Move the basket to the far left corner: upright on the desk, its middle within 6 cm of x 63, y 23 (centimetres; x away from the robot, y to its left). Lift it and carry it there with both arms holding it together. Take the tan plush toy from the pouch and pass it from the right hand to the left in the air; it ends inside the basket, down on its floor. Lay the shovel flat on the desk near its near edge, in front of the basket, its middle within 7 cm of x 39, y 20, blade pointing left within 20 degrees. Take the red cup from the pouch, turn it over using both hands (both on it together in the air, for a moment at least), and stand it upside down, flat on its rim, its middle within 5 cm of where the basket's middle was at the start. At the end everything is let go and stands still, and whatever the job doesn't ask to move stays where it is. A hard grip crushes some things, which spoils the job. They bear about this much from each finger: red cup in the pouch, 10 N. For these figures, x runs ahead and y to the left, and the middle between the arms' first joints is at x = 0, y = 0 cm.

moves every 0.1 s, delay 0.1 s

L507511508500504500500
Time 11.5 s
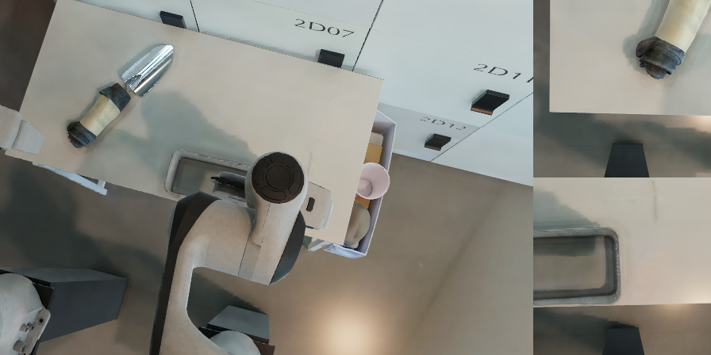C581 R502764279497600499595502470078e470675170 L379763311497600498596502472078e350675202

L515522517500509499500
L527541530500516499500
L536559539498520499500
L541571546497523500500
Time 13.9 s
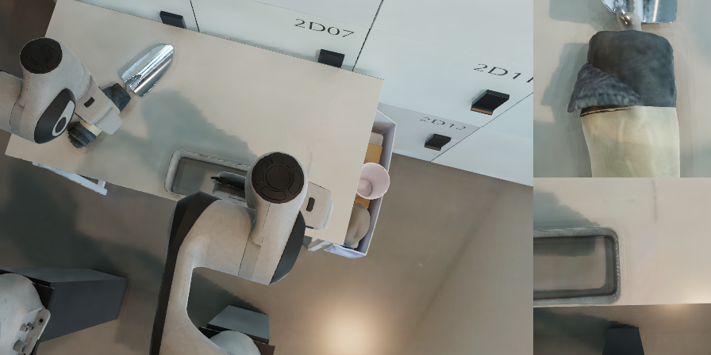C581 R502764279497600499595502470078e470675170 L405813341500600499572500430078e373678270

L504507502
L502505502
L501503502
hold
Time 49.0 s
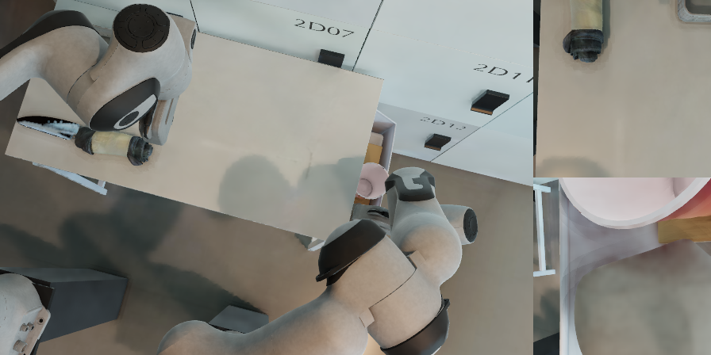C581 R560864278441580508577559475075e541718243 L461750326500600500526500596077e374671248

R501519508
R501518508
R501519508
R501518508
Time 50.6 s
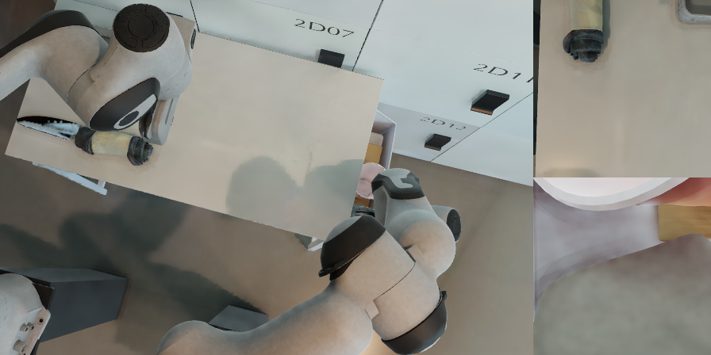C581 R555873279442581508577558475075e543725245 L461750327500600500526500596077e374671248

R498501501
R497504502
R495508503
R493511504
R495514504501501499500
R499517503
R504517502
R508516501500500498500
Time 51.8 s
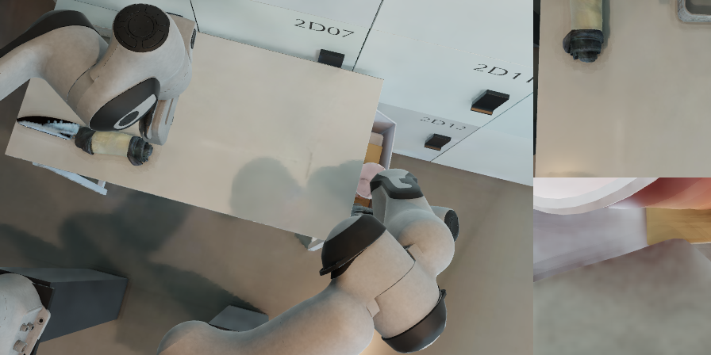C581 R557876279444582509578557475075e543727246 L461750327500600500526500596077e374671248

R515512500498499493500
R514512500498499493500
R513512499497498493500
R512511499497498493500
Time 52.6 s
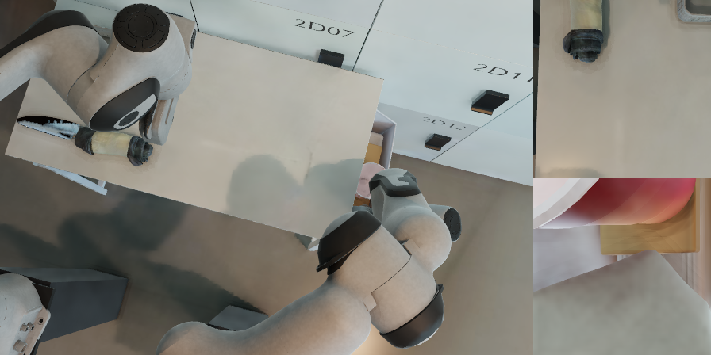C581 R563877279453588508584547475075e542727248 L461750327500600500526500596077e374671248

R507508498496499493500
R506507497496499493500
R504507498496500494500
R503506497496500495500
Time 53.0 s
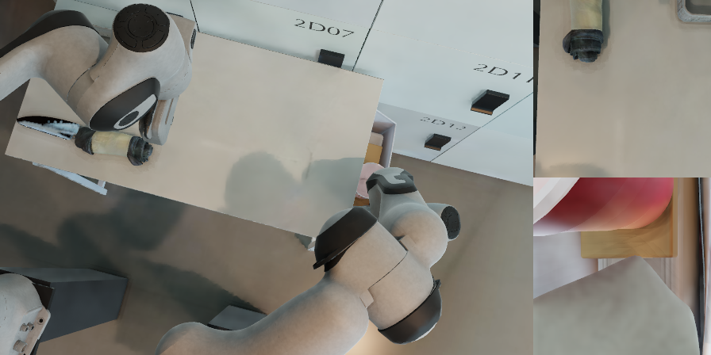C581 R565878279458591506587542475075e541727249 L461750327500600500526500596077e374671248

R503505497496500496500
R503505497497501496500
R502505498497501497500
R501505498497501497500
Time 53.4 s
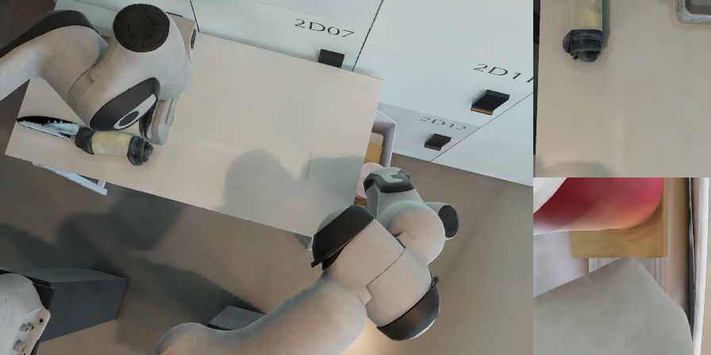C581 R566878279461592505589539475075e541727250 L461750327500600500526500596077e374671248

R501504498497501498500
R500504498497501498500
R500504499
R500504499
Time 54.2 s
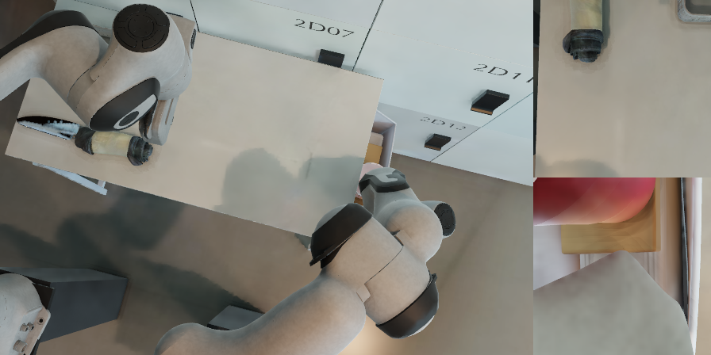C581 R566879278463593503589537473075e540728250 L461750327500600500526500596077e374671248

hold
hold
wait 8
R501500501500500500468
R501500501500500501468
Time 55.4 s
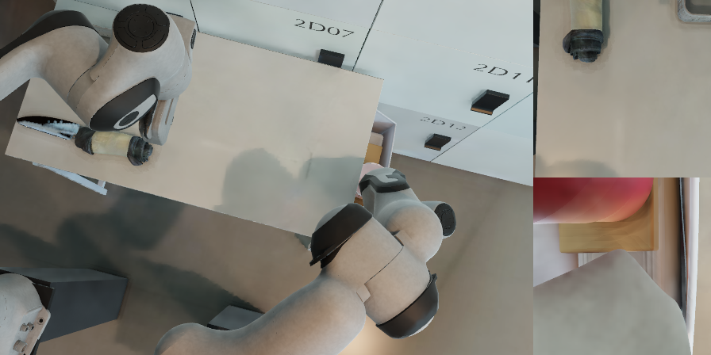C581 R566879278463593503589536473069e540728250 L461750327500600500526500596077e374671248

R500500501500500501481
R500500500500500501495
R499501500500500501495
R499501500500500501495
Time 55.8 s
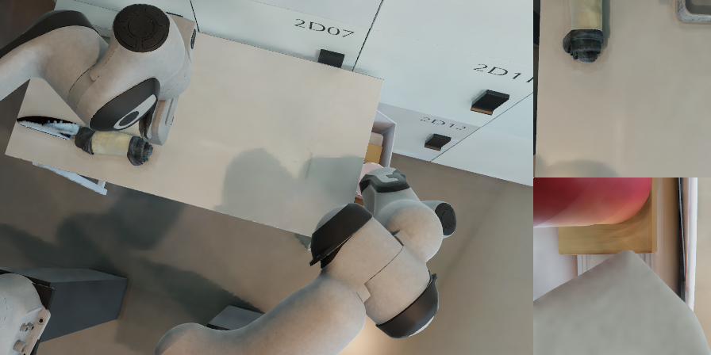C581 R566879278463593503589536474049e540728250 L461750327500600500526500596077e374671248

R499500500500500501505
hold
hold
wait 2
R504489497
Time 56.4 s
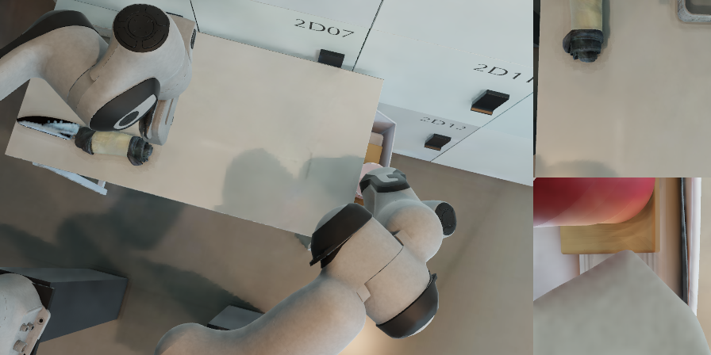C581 R566879278462593503589537474049e540728250 L461750327500600500526500596077e374671248

R507478495
R513462493
R518446491
R519430493500502501500
R519420492500504501500
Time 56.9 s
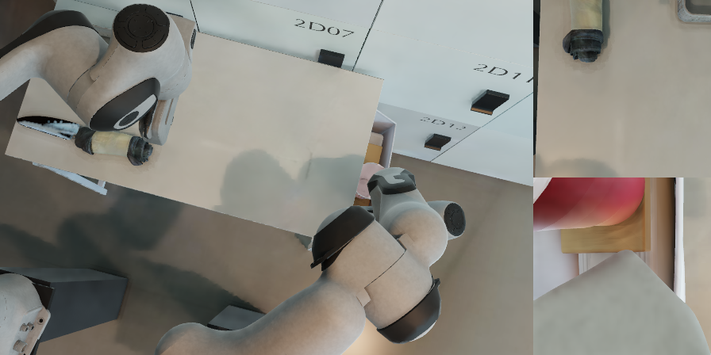C581 R570873277461592503588538473049e540724248 L461750327500600500526500596077e374671248

R516409494500508503500
R510402496500512506500
R500398500499515509500
R493397502498517511500
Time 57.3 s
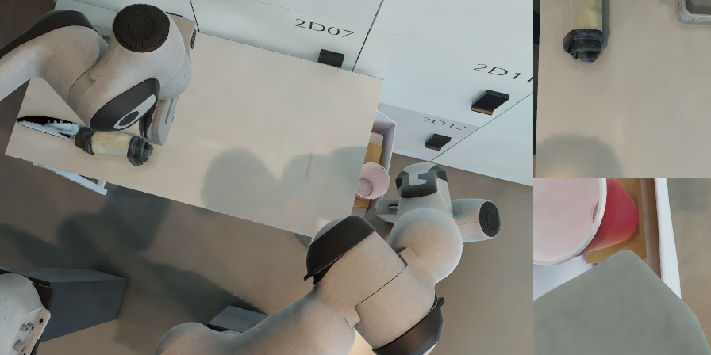C581 R578851278457590506584542465049e536709243 L461750327500600500526500596077e374671248

R478401506496519513500
R466406510494520515500
R451414515491520518500
R440421519490521520500
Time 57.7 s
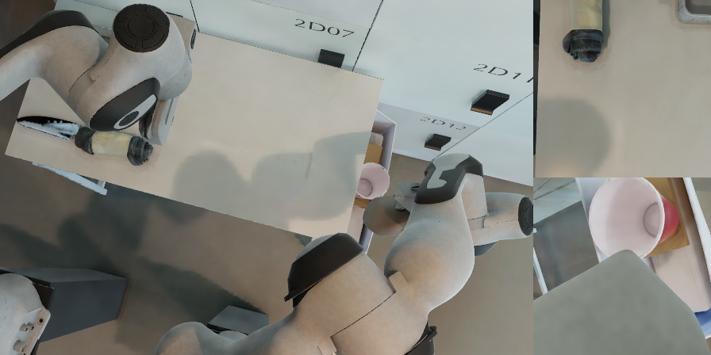C581 R575823280445583510568551448049e528695236 L461750327500600500526500596077e374671248

R432427524489521521500
R427431528489522522500
R422437530489522522500
R420441530488521523500
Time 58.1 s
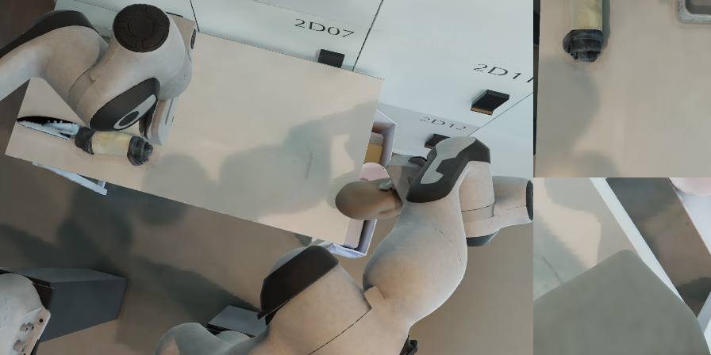C581 R559802287430571511543554428049e520687232 L461750327500600500526500596077e374671248

R416450530487520524500
R413456531486518524500
R410468532486516525500
R408476532485514525500
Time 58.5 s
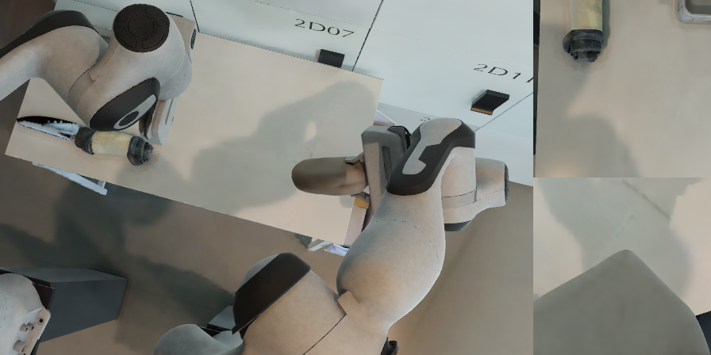C581 R537788297417553515515547413049e513682231 L461750327500600500526500596077e374671248

R407484532485513525500
R407488532484512525500
R409491531484511525500
R411492531484511525500
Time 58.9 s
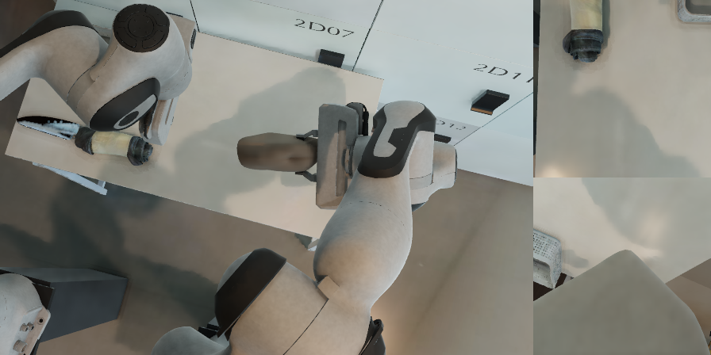C581 R511784308407533516495532405049e508681234 L461750327500600500526500596077e374671248

R420495529486510523500
R429498527487510522500
R443499522489508518500
R455499519491508516500
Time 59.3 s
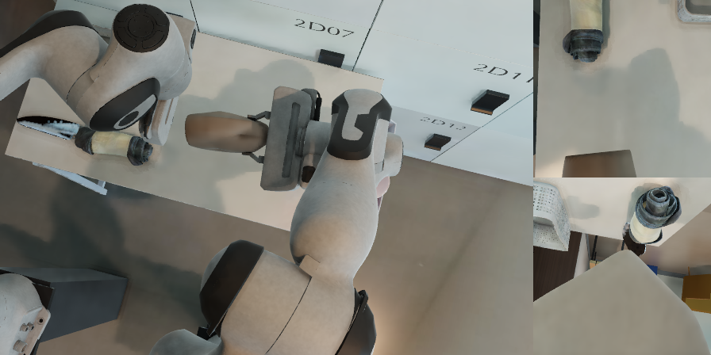C581 R487782317403514519483513402049e505682238 L461750327500600500526500596077e373671248

R467499515494507512500
R474498512496507510500
R480498509497506507500
R483498507498506506500
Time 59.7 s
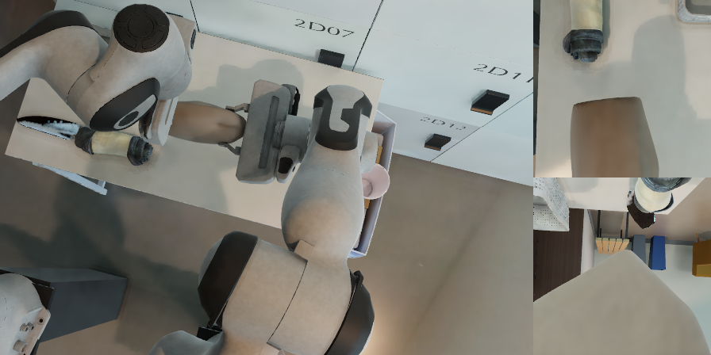C581 R478782321402505521479504402049e505684242 L461750326500600500526500596077e373671248

R486498505498505505500
R487499505499505504500
R487499504499505504500
R487499504499505503500
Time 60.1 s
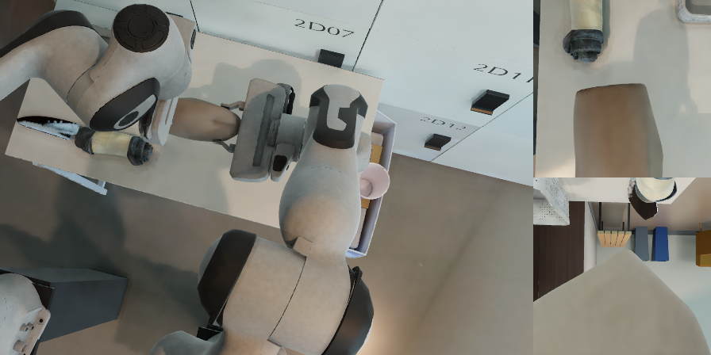C581 R476782322403502523478501403049e505685243 L461750326500600500526500596077e373671248

R489499503499504503500
R491499503500504502500
R492499503500504502500
R493500503501504502500
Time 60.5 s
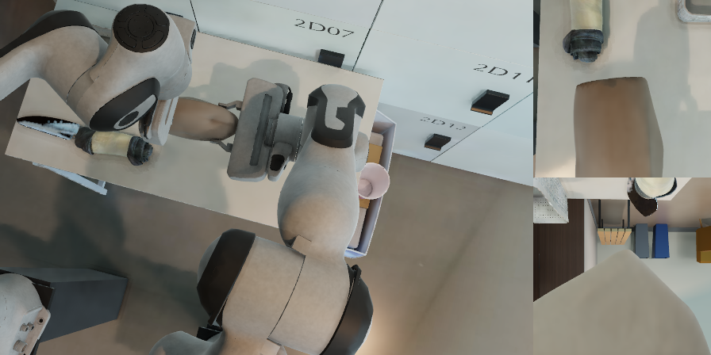C581 R475782322403502523477500403049e505685243 L461750326500600500526500596077e373671248

R493500503501504502500
R493500502501504501500
R495501501
R498501500
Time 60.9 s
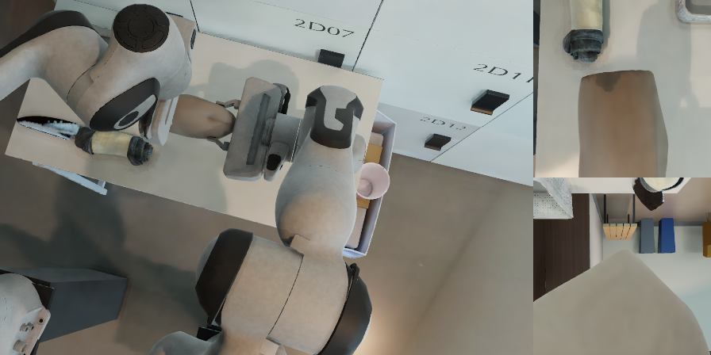C581 R473781323403499525475499403049e504685243 L461750326500600500526500596077e373671248

hold
hold
hold
hold
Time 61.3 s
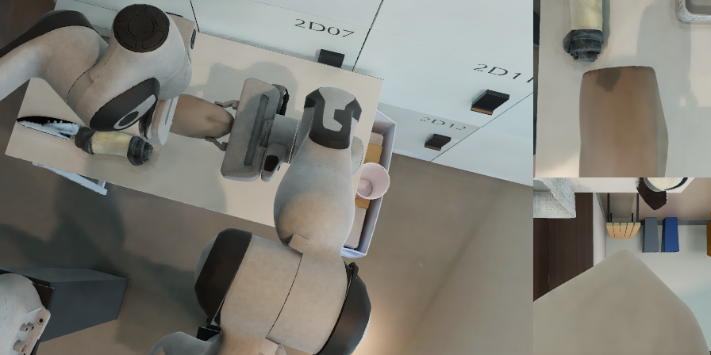C581 R473782323404499526474500404049e504685243 L461750326500600500526500596077e373671248

hold
R500498499
R500498499
R500498499
R500498499
R500498499
R500498499
hold
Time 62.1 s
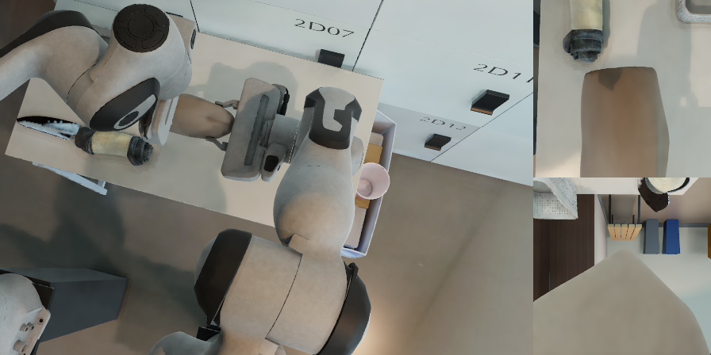C581 R473782323404500527473500404049e504685243 L461750326500600500526500596077e373671248

hold
hold
hold
hold
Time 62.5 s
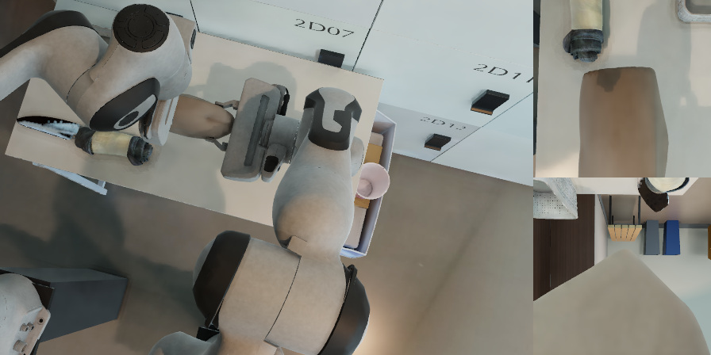C581 R473781323404500527473501404049e504684243 L461750326500600500526500596077e373671248

hold
L500515502
L500531503
L500547503
L501558504
L502556506
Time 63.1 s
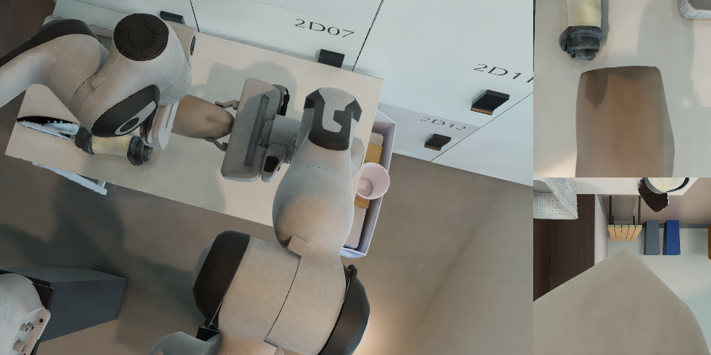C581 R473781323404500527473501404049e504684243 L460757326501600501526499596077e374672248

L503550507
L503538507
L504528507
L504520506
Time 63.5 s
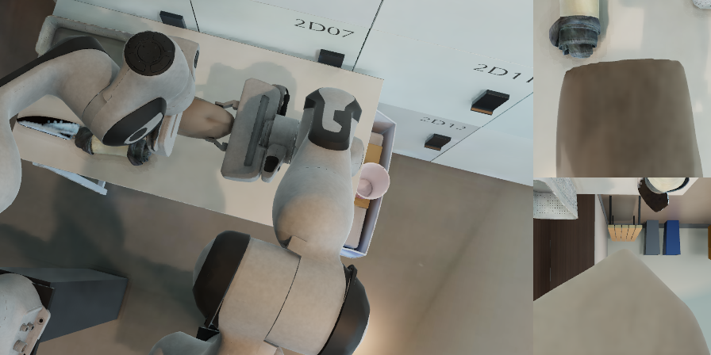C581 R473781323404500527473501404049e504684243 L460771326501600500526499596077e378673251

L503516506
L503513506
L503512505
L504512505
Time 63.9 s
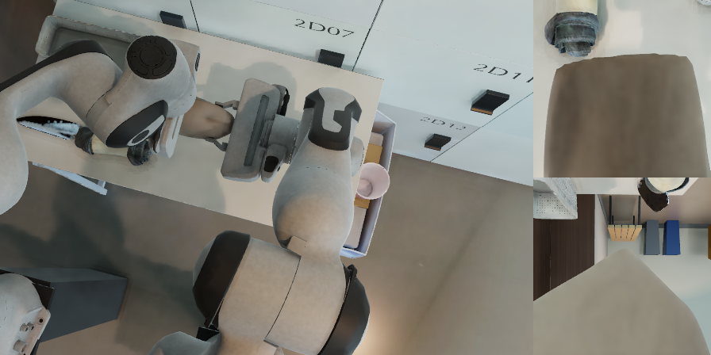C581 R473781323404500527473501404049e504684243 L460774326501600500526499597077e379674252

L504512506
L504510506
L504509506
L504508506
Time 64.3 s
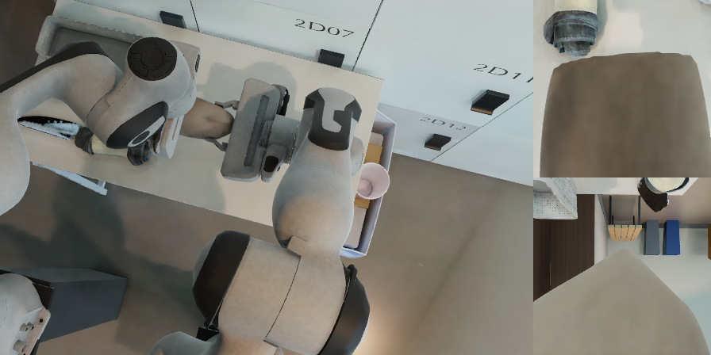C581 R473781323404500527473501404049e504684243 L460776326501600501526499597077e379674253

L504507506
L504507506
L504507505
L504504504499500500468
L504502503500500500468
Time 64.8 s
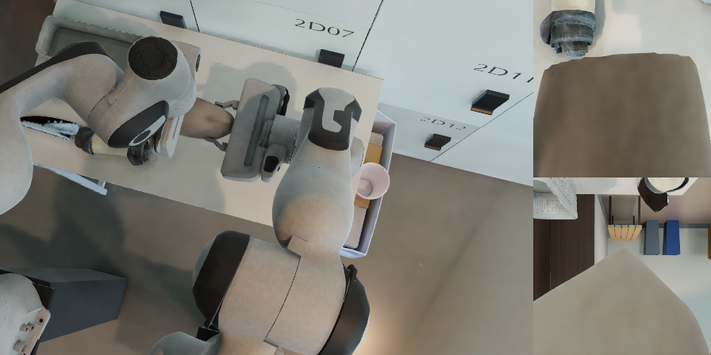C581 R473781323404500527473500404049e504684243 L460777327501600500526500597070e380674253

L504499502500500500481
L503498501500499500495
R498500499 L502498501500499500495
R498500498 L502498501500499500495
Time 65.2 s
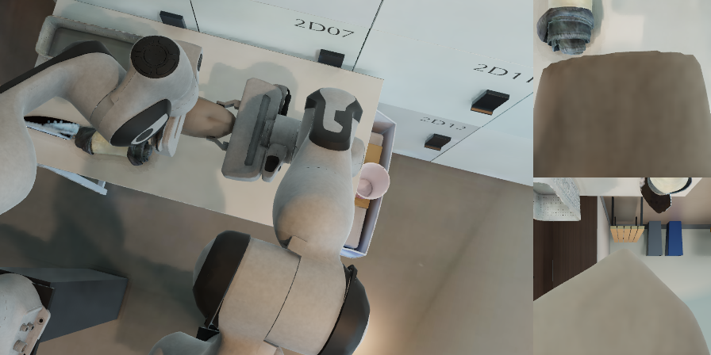C581 R473782324404501528472500404049e504684243 L460778327501600500527500596050e381675254

R498500498 L501498501500499500504
R498500498 L501498501
R498500498 L501498500
R498500498 L501498500
R498500498 L501498500
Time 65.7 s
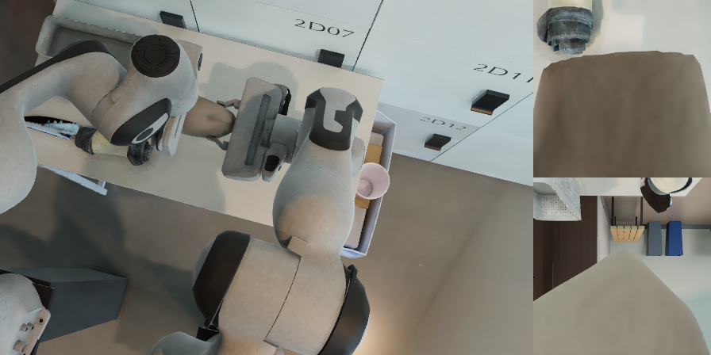C581 R473782324404501528472500404049e504684243 L460778327501600500527500596050e381675254

R498500498
R498500498
R498501498
R498501498500498501529
R498501498500498501529
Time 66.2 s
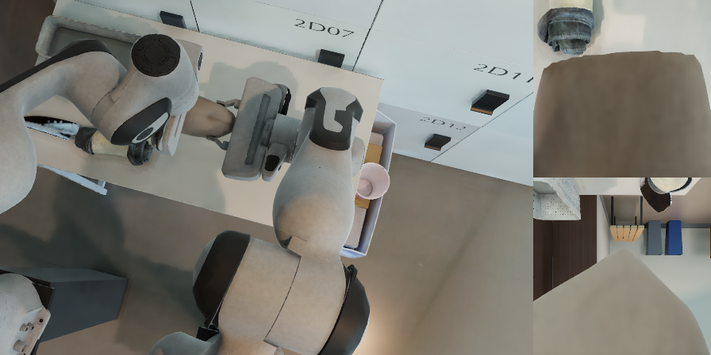C581 R473781324404500527473500404054e504684243 L460778327500600500526500596050e381675254

R499502498500499500519
R502503499 L499502498
R503503499 L498502497
R503503499 L498502497
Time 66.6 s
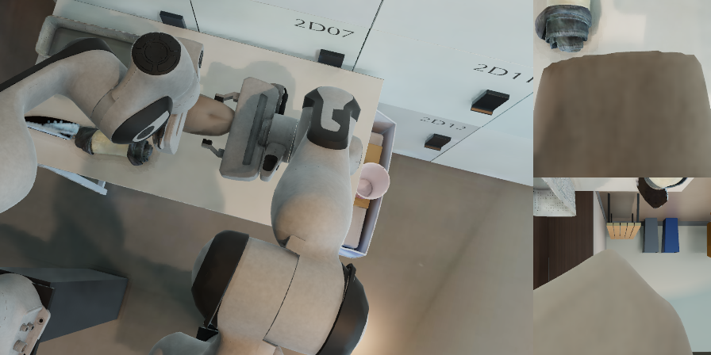C581 R472781323404499526474500404078e503684243 L461777328501600500526500597050e381675254

R503502499 L498502498
R504502500 L498502498
R504501500 L498501498
R520501496 L482500503
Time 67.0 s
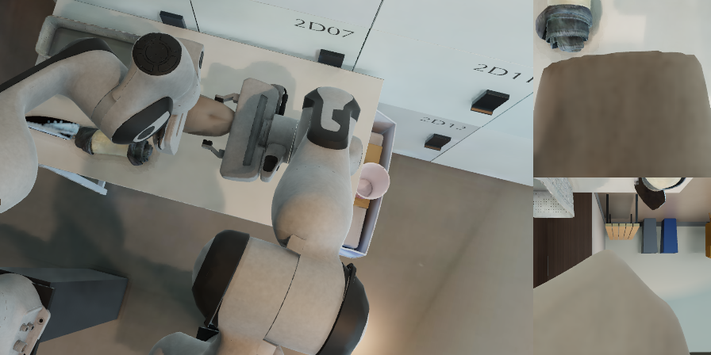C581 R472781323403500526474500403078e504684243 L461777328501600500526500597050e381675255

R535501492 L466499508
R560501487500501498460 L445500523
R578500483500501497460 L429500537
R588505477498500491466 L420499553
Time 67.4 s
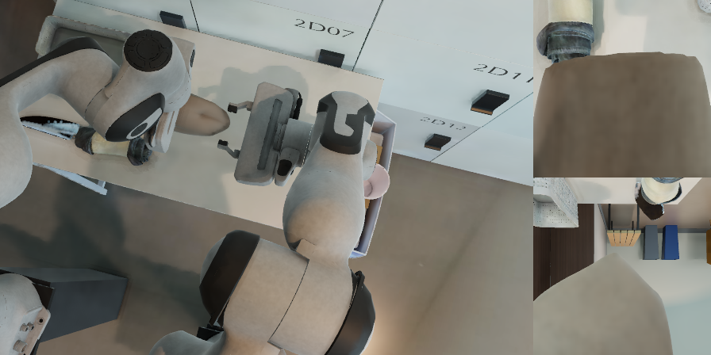C581 R482783320404503526474500404051e506685241 L454779331500600499525502597050e380675255

R591509478497501485487 L419501558
R588513480495500478507 L425504557
R584515482494500473500 L432506555
R582516483493500470500 L436510556
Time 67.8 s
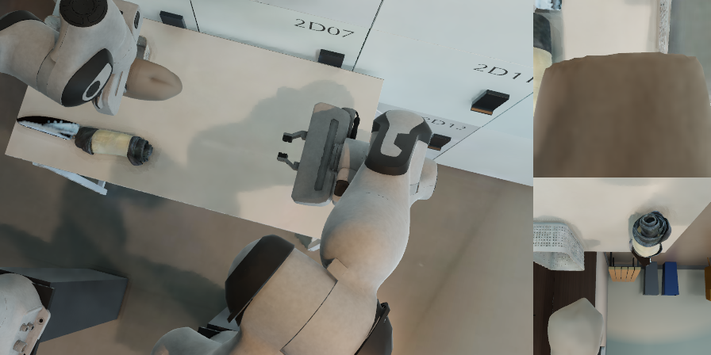C581 R510787310406520527473502404026e512685237 L430780349500600500524500597050e375674259

R582515483493501468500 L438512560
R581516482493501467500 L439516564
R581518481494502466500 L439518566
R574530482494502465500 L450537557
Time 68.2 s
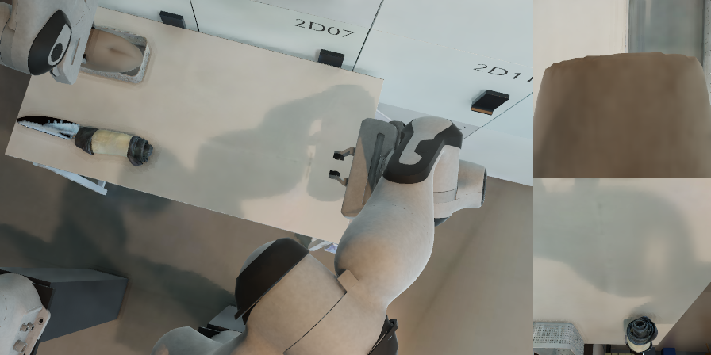C581 R536796302418552523474503403026e514685236 L410783365501600500524500597050e374677266

R566541483494502464500 L461555548
R548558487495502465500 L479568531500503501500
R531573491495501467500 L492573519500503501500
R512580494496500472500 L500563511500503501500
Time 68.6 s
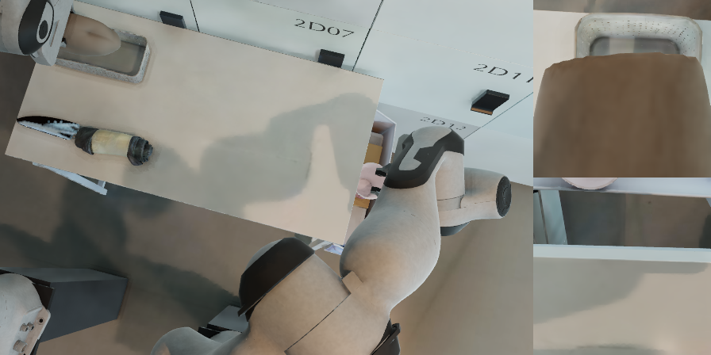C581 R557810296444580522472507404026e515686237 L397798377501600499523500597050e376684278

R501581496496499476500 L503550508501503500500
R497567499497500481500 L502533508501503499500
R497553503499501485500 L500521508501503499500
R499536504501502489500 L499512508501503499500
